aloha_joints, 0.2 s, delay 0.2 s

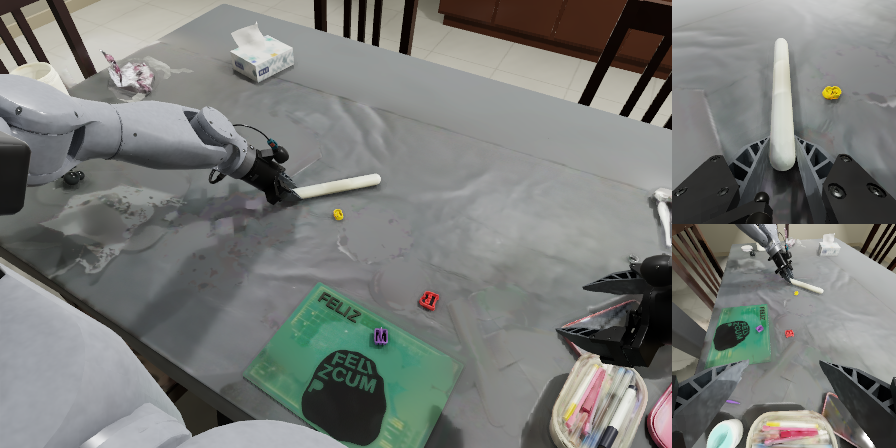R joints 143 14 -148 -70 39 -1 81, 417 -359 229, 17 68 -71, 97 -25 0, 82. L joints 23 -59 20 -41 -74 6 -30, 593 189 11, 45 -47 -76, -72 -69 -1, 26. Camera 26 -221 714, 58 31 -76, 48 -88 0
[0.394, -1.027, 0.352, -0.715, -1.295, 0.110, -0.516, 0.31, 2.499, 0.246, -2.587, -1.216, 0.678, -0.009, 1.421, 0.99]

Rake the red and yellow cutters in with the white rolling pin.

[0.398, -1.027, 0.350, -0.711, -1.298, 0.104, -0.521, 0.55, 2.499, 0.246, -2.587, -1.216, 0.678, -0.009, 1.421, 1.00]
